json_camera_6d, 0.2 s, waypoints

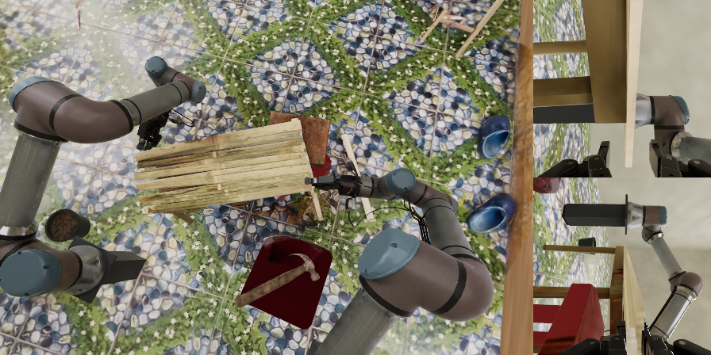R 149 14 979, -99 -10 5, -2 -27 -96, 16. L -462 -106 1023, -28 92 -26, -2 -27 -96, 44. Camera 959, 0 -27 -96
{"right": {"position": [0.149, 0.014, 0.979], "rotation": [-0.109, 0.958, -0.264, -0.018, -0.267, -0.963], "gripper": 0.016}, "left": {"position": [-0.462, -0.106, 1.023], "rotation": [0.959, 0.267, -0.093, -0.018, -0.273, -0.962], "gripper": 0.044}}

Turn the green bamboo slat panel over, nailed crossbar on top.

{"right": {"position": [0.149, 0.014, 0.979], "rotation": [-0.107, 0.959, -0.264, -0.018, -0.267, -0.964], "gripper": 0.000}, "left": {"position": [-0.469, -0.086, 1.015], "rotation": [0.959, 0.268, -0.094, -0.019, -0.270, -0.963], "gripper": 0.044}}
